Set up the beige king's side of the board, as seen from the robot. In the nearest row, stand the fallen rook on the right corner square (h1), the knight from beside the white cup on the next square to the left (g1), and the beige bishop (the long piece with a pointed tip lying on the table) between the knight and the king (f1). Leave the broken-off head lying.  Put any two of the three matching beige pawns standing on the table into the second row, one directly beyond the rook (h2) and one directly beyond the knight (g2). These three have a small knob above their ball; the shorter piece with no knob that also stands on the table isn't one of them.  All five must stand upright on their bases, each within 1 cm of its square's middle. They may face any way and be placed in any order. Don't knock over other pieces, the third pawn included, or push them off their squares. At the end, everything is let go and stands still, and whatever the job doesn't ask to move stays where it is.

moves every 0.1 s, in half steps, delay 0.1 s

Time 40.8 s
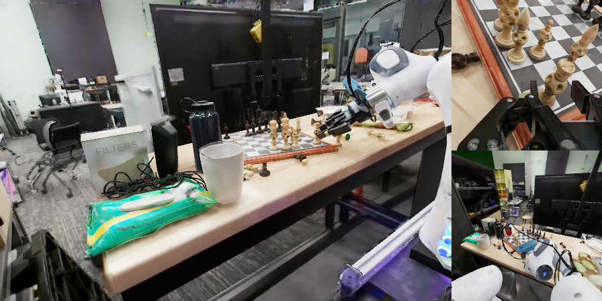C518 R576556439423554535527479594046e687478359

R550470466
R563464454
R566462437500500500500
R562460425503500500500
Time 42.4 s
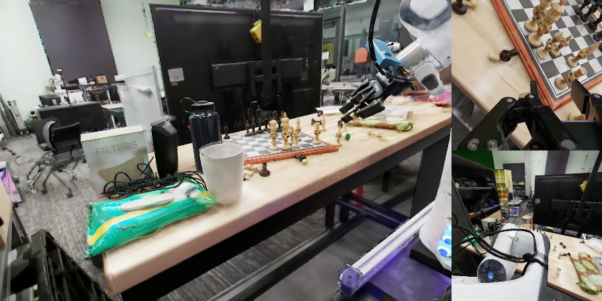C518 R581535411442566548528461588046e671462312

R439480488506510481500e417430491
R433480490507510482500e414430498
R419480490507508482500
R408480493508504484500
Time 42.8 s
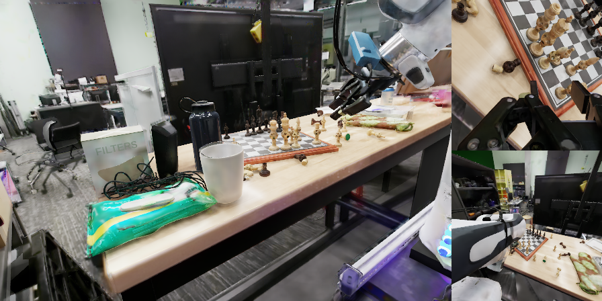C518 R571532408450568554528454584046e659453309

R429484498505504489500
R425488503501504492500
R418492506501504494500e409446525
R416492507e414450525
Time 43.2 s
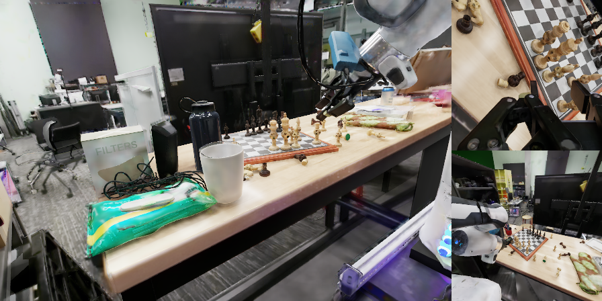C518 R561531406455569557526449582046e647446308

R405498505502500499500
R400506506502498499500
R399508512503496500500
R398516513500496503500e395466522
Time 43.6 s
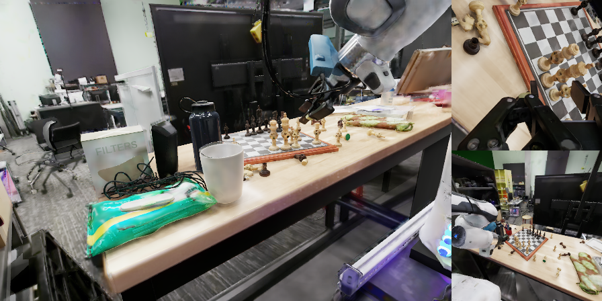C518 R549533405455568557525448582046e635440310

R394520511496494505500
R394524511496494508500
R394528508494494509500
R394532508493492510500
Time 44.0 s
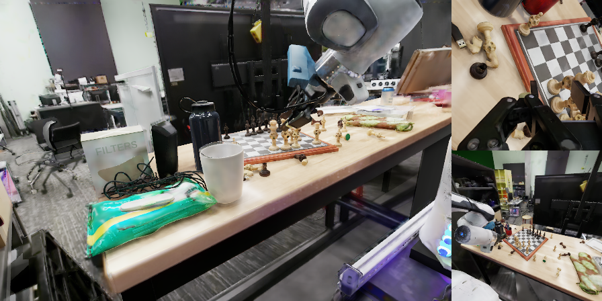C518 R535537405451567556522448582046e621437311

R394532508491492511500e405496512
R394534508486490515500e413494527
R392536505482486516500e420492539
R394536501479484515500
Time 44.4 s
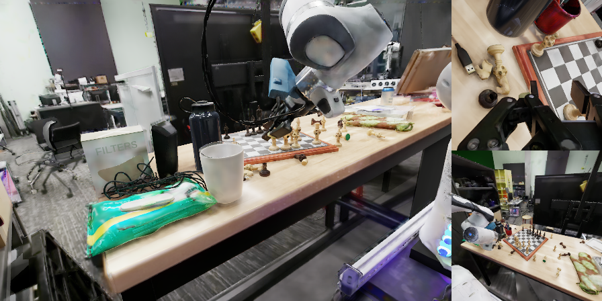C518 R522543406445567550521453586046e609435315

R408530500474484512500
R419524505469484512500
R436516504469484508500
R451512504469486505500
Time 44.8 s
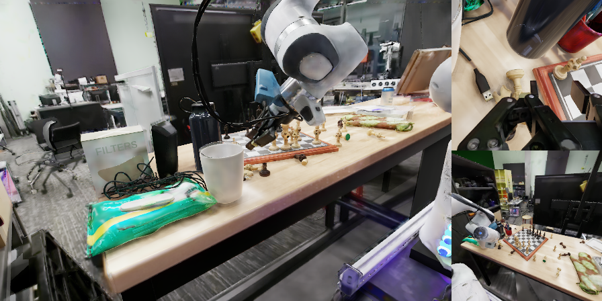C518 R511549405437568537516465592046e602433324

R462508498472486503500
R467504492475488503500
R470498490477488502500
R476498488476488501500
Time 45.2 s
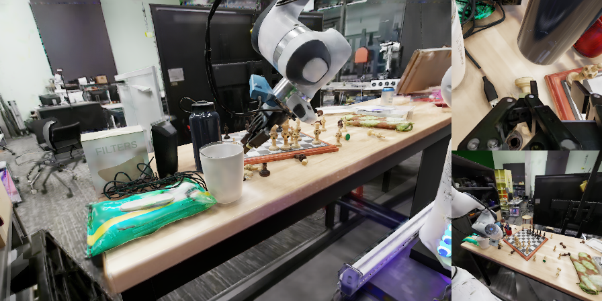C518 R507552405434572523510479597046e603431336

R480504483474484499500
R483510480473484497500
R488508484479488498500
R488508487486490498500
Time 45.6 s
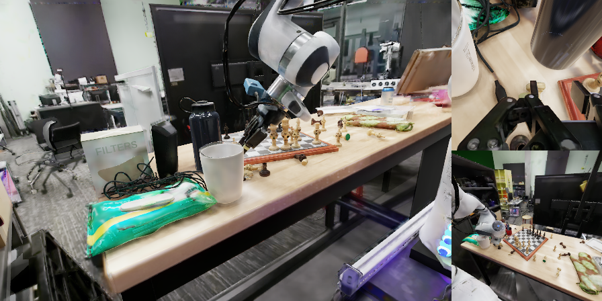C518 R505554403434575508503491600046e603431340

R487506489490492497500
R486504491493492498500
R484504492493494498500
R482502496493494500500
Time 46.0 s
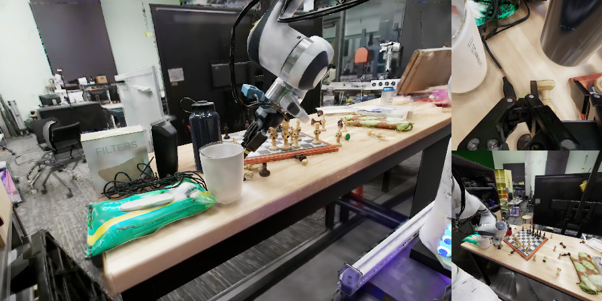C518 R504557401436577502499497600046e602431342

R482500499496494501500
R482494503497496502500
R482488506
R481484509
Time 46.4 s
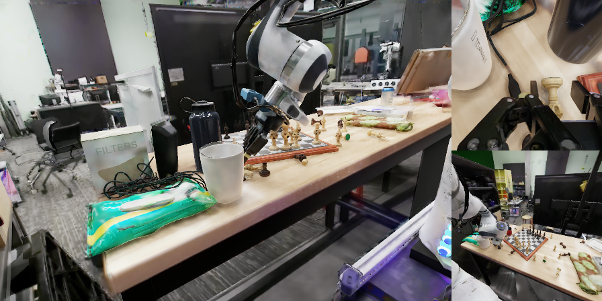C518 R504559399437577499498500600046e601431344

R481482509
R481482509
R481482509
R485486506
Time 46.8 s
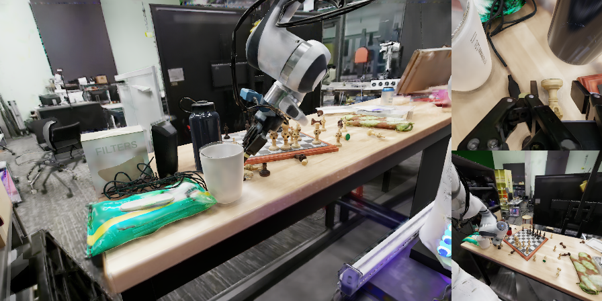C518 R504559400436577498497500600046e601431344

R491490504
R496496501
hold
hold
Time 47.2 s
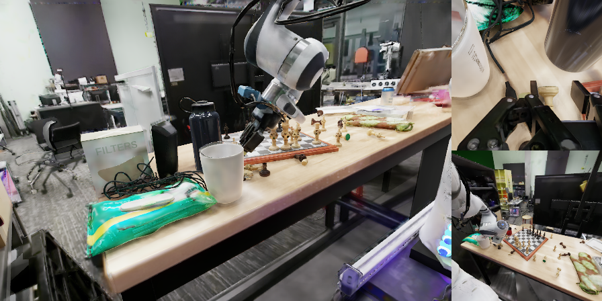C518 R502557400435576498497500600046e601431345

hold
R497518500
R493534500
R488546501
R486554505
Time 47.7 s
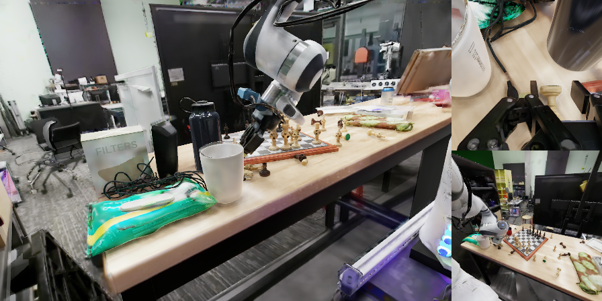C518 R502559400436576497497501600046e600431346

R486550508
R487542509
R490528510
R494518509506502498500
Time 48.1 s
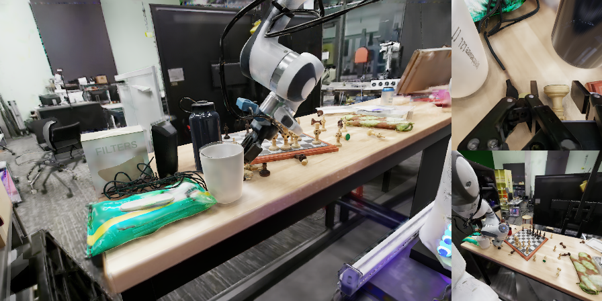C518 R500565399435576495496503600046e596432353

R496508508506502498500
R499504508507502500500
R500502507507500500494
R502502506507500500494
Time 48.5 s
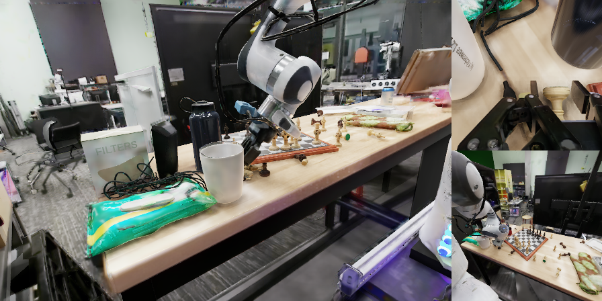C518 R499567400436576495496503600045e594433355

hold
hold
hold
hold
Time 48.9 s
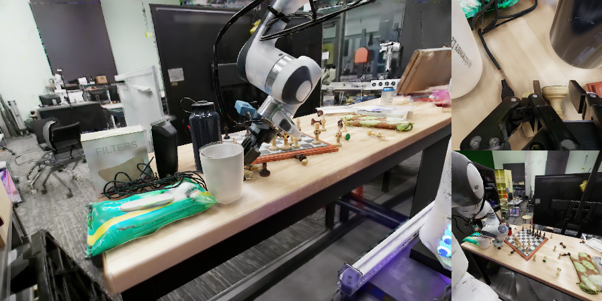C518 R499567400436577497496500600039e594433355

hold
hold
hold
hold
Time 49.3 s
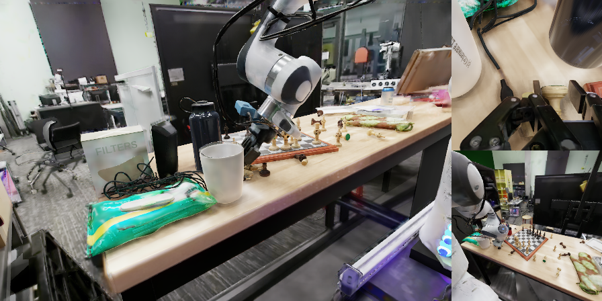C518 R500567401436577498496500600039e594433355

R499500498500500500460
R499498498500500500460
R499498498500500500463
R500500500500500500469
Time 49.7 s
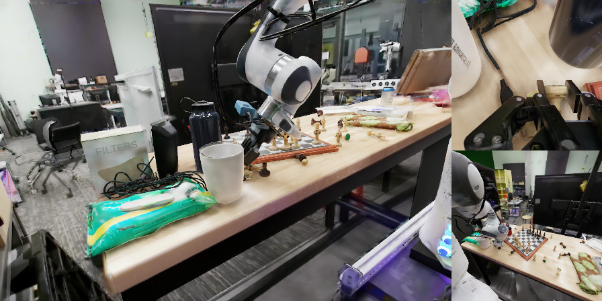C518 R499567401436577498496500600031e594433355

R500500500500500500469
R500500500500500500469
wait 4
R503492500
R504484499
R510468500
R514454499
R519436499
R526426491
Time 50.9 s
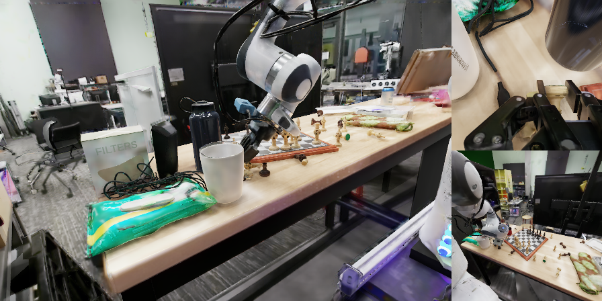C518 R499565402436577499496499600031e595433354

R528440484
R529460482
R527480480
R524492482493500498490
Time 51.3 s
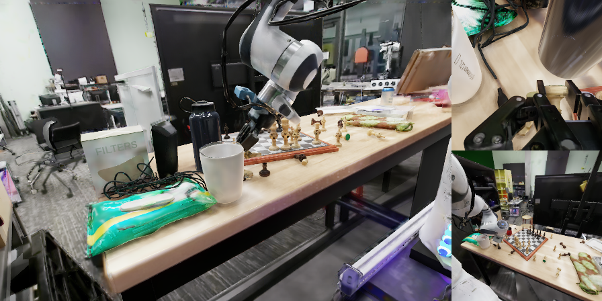C518 R500557403435576500497497600031e599431347

R520496483493498498490
R518496484493498498490
R516494488
R512494493
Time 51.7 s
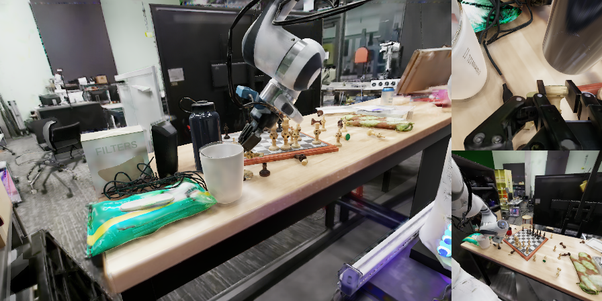C518 R501557401436577498496500600031e600431345

R508494497
hold
hold
R496502501
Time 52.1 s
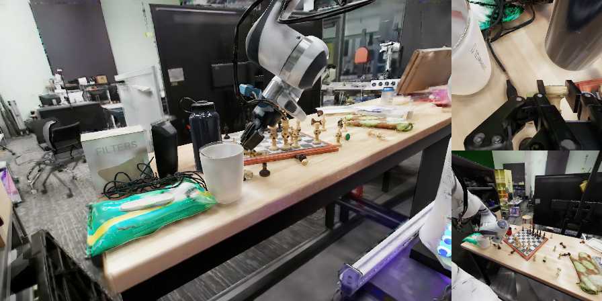C518 R503556400436577497496500600031e602431343

R496502501
R496502501
R496502501
R496502501
R496502501
R496502501
R496502501
R496502501
R496502501
R496502501
R496502501
R496502501
hold
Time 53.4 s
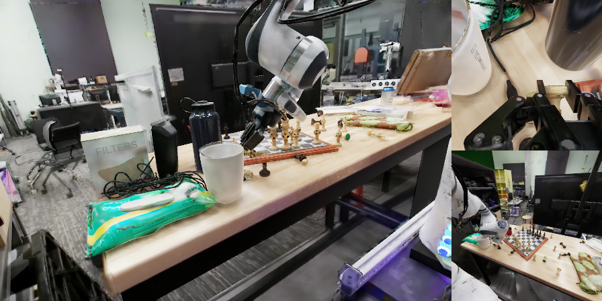C518 R503556400436577497496501600031e602431343

hold
hold
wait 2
R518484501502496499490
R534470502503492498490
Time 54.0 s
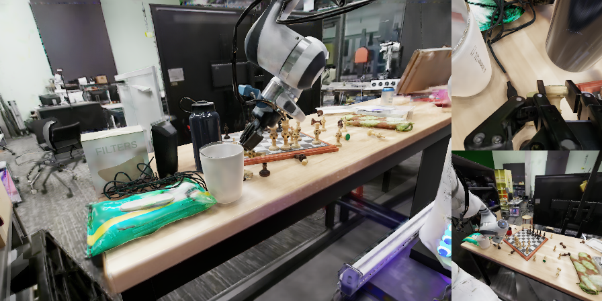C518 R502556400436577497496501600031e602431343

R560450494500480497490
R583436479498470497490
R600440464496462498490
R609450453496460498490
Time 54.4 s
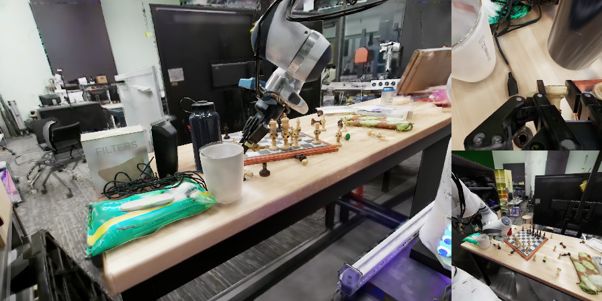C518 R507551401438578489483501599031e606430339

R605472443496458498490
R598490438499454498490
R592512435500452500490
R586526435501450502490
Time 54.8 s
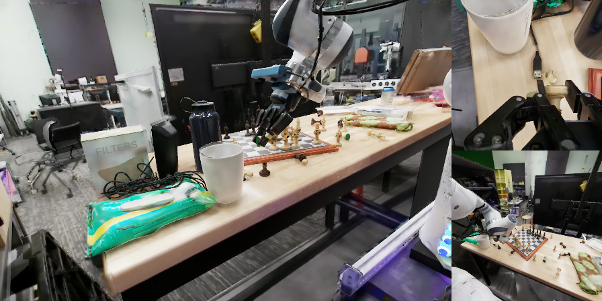C518 R520547395443578474463503593031e613431330

R578546441502452503490
R568556448504456505490
R555550460504466505490
R540550470502472503490
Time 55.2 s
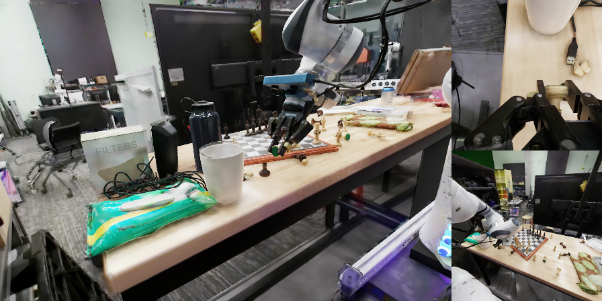C518 R529553387449578463443501582031e614431330

R529546479500478503490
R522544486500482503490
R520542490500486503490
R516534495500490503490
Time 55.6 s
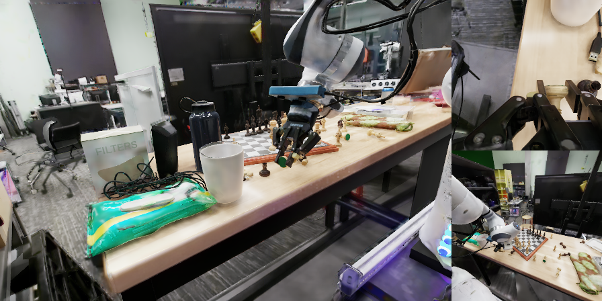C518 R532559383452577458434500575031e612430334

R513528501501494502490
R510524503
R508522504
R505522504
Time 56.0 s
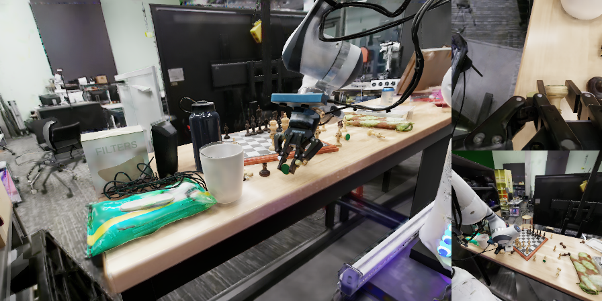C518 R534563383454577456432501573031e610430338

R504524502500498503490
R502518503
R500512503
R498506507
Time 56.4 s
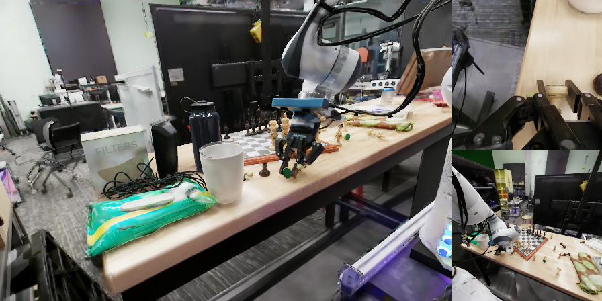C518 R535566382455577455431502572031e608430341

R496502508
R498500507
R498500507
R496500505
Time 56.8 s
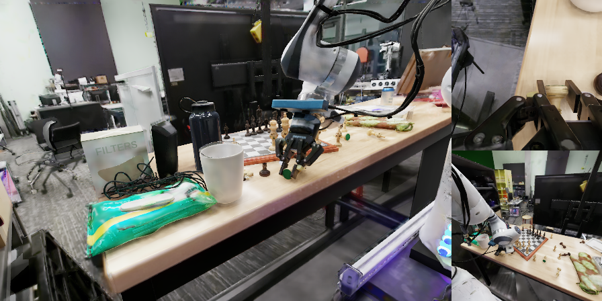C518 R535567383455577455430501572031e608430342

hold
hold
hold
hold
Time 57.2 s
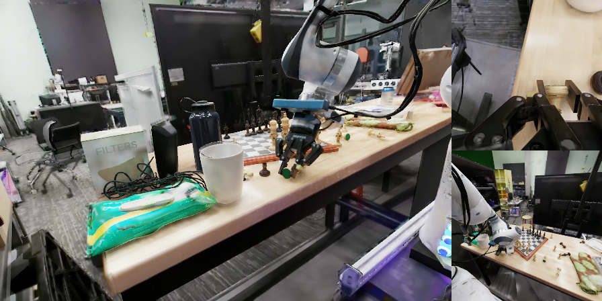C518 R535567383454577456431500572031e608430342

hold
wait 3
R503502500
R502502499
R502502499500500500516
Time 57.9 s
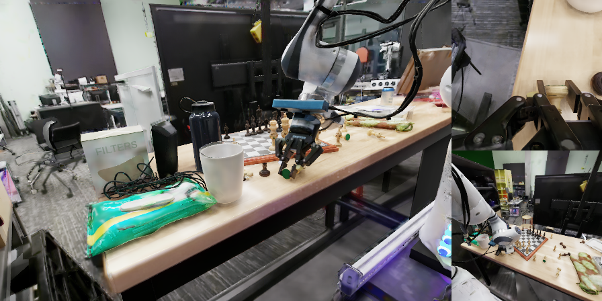C518 R534567383454577456431500572031e608430342

R502502499500500500516
R502502499500500500516
R502502499500500500509
hold
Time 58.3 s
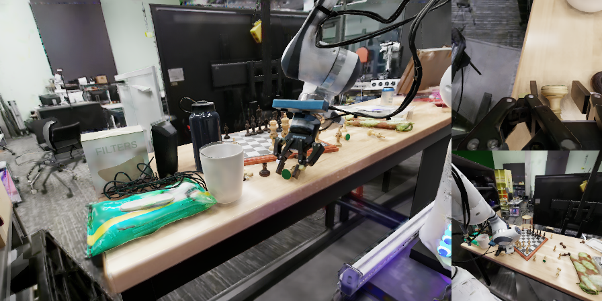C518 R534567383454577456431500572046e608430342

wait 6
R504496502
R505490504500500503500
R514484512495500506500
R523478521490500510500
R529476523487500512500
R531478525485500513500
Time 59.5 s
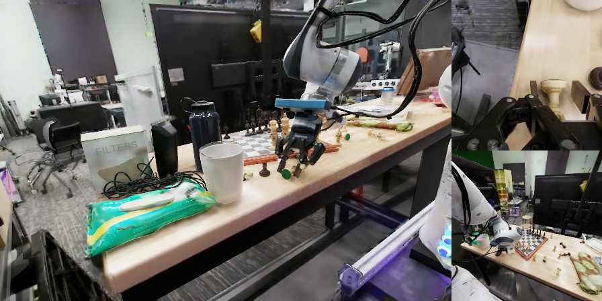C518 R536566385451575455432499573046e608430343

R527482523487498512500
R522486516489496508500
R518490514489494505500
R518492511489492505500
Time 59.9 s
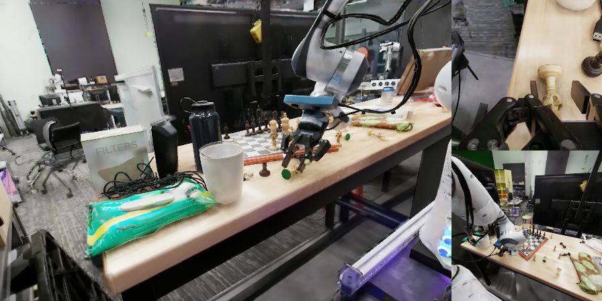C518 R539565388445570454434498575046e608430345

R518492511489492505500
R519492513488494507500
R515492511489494505500
R513494508492494503500
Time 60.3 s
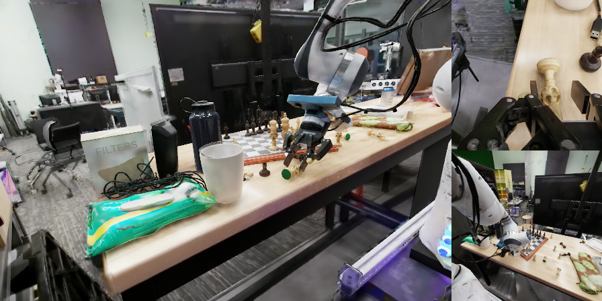C518 R541564390443566451434498575046e608430349

R510494503493494500500
R507492500494494499500
R508490497494494499500
R508490497494494499500
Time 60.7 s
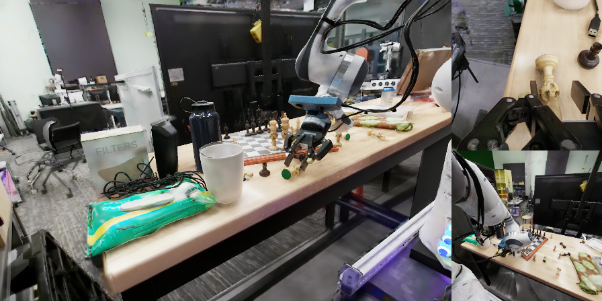C518 R542565391442565450433498575046e608430351

R507492500496496498500
R504496502
hold
hold
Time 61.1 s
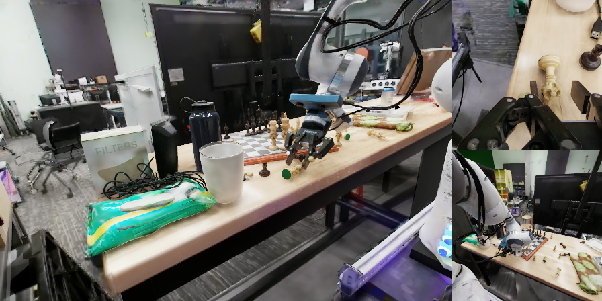C518 R543564391444564448431498573046e608430351

hold
hold
hold
hold
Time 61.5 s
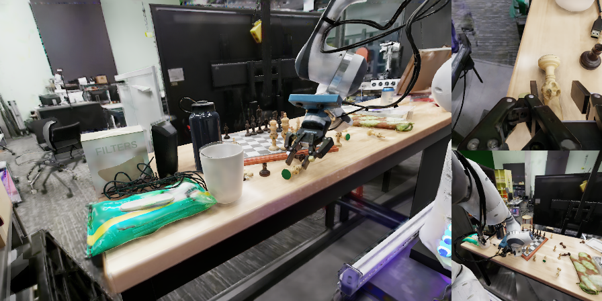C518 R543564391444564448432500573046e608430352

R496506495
R494514495
R492518493
R492522493
R491520494
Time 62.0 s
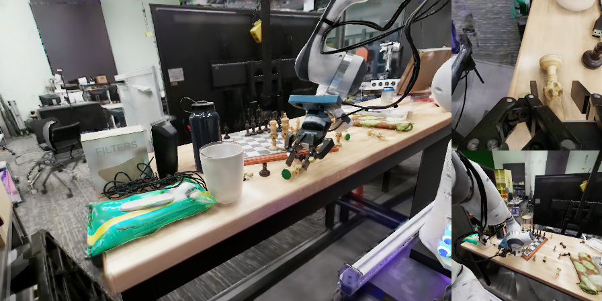C518 R543564390444564447432501573046e607430352

R490516500
R490514503
R488512504507502502500
R491510504507502502500
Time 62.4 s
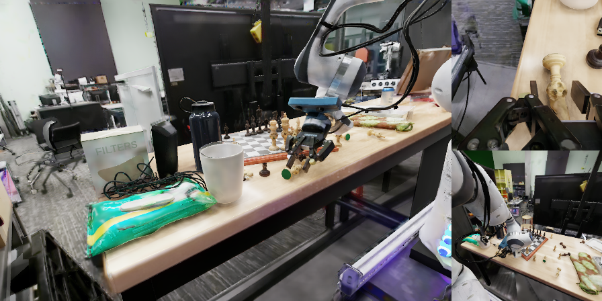C518 R543566390445564446432503573046e607431354

R490510503507502502500
R491508501505502504500
R494506499
R499504498
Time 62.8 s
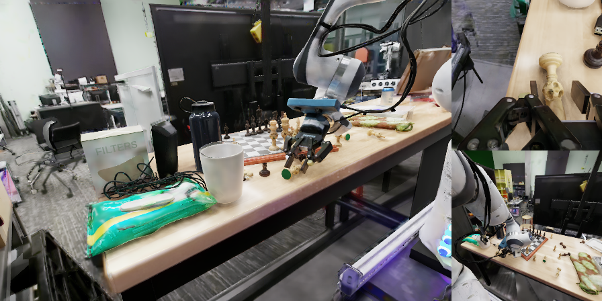C518 R542566390444564448432501573046e606431354

R503502498
R503502498
R503500498
hold
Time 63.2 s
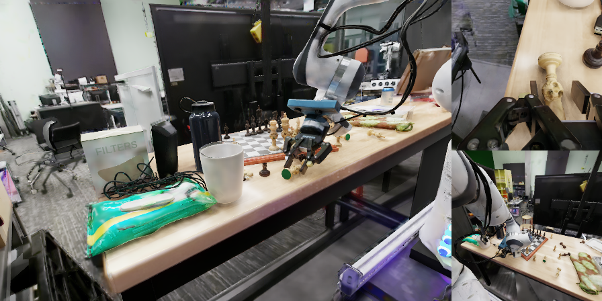C518 R541567390443564448432500574046e606431355

R502498499500500500460
R500498500500500500460
R500498500500500500460
R500498500500500500467
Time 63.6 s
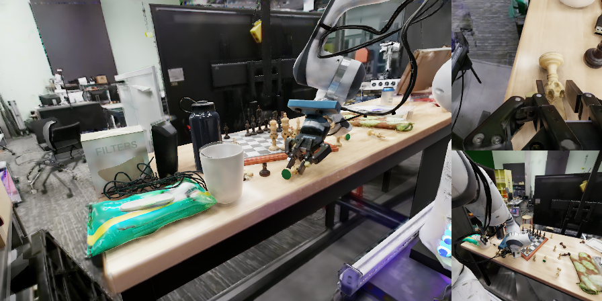C518 R541567390443564448432500574029e606431355

R500498500500500500475
R500498500500500500475
R500498500500500500475
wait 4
R504490502
R505482504
R508468507
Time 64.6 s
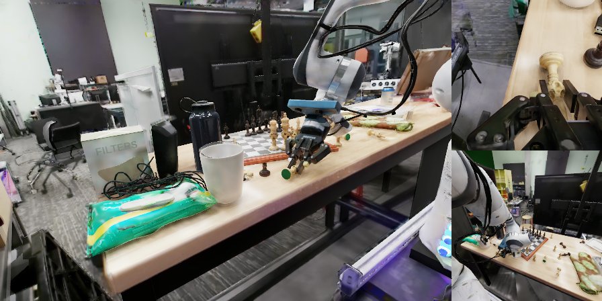C518 R541567390443564448432500574025e606431354

R511454509
R519440509
R525428511
R523444508
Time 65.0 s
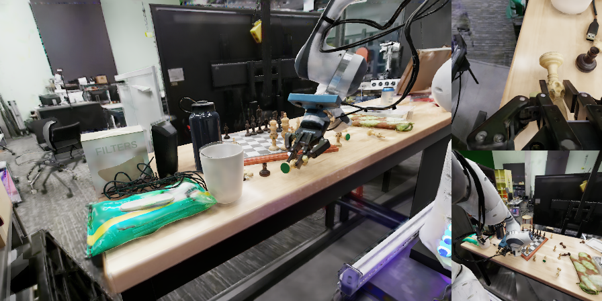C518 R541562392442564449432497574025e608430350

R520460503496500495490
R514478499495500494490
R514490495494498495490
R515494494494498495490
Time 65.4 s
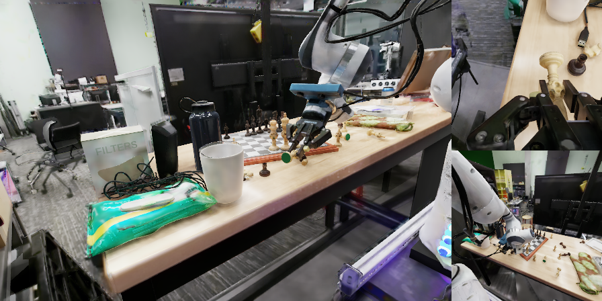C518 R542557393441564451433496574025e610430345

R515496494494498495490
R512496496495498496490
R507496500
R502494503
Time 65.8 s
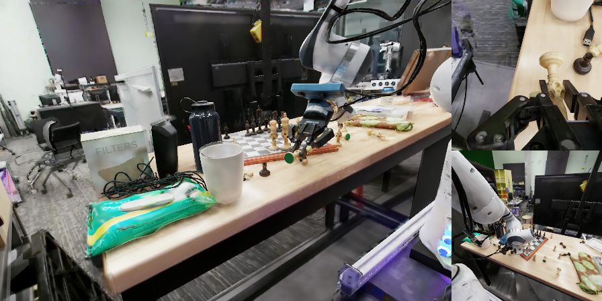C518 R544557392443564448432499574025e610430345

R498496504
R496496505
R497498502
hold
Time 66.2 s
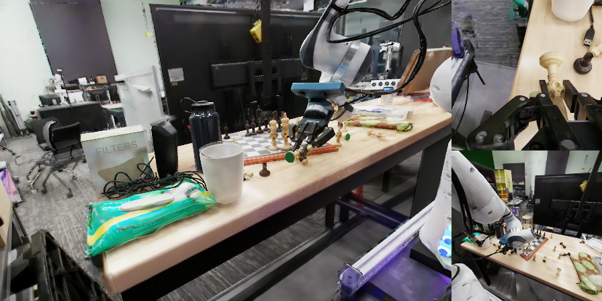C518 R544556392443564448432500574025e610430345

hold
hold
R512480506504498502490
R525458511508494504490
R536442518519486513490
